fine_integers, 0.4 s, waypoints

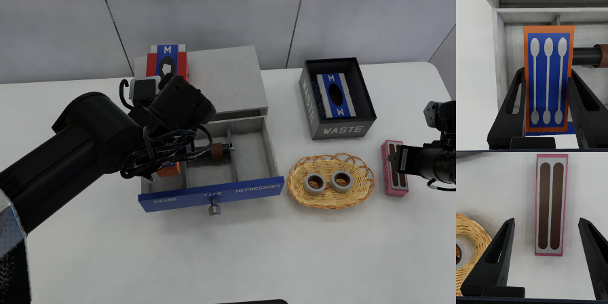R 327 -382 86, 50 -7 -86, -18 -98 -3, 60. L 329 85 181, 51 1 -86, 8 -100 3, 36. Camera 43 -8 686, 47 -2 -88, -5 -100 0
32746,-38156,8625,29949,-2795,8227,6005,32905,8496,18070,30150,1335,8284,3591

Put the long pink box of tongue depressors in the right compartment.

32818,-38517,8407,29822,-2841,8042,6154,32726,9241,17900,30428,1214,8221,2470
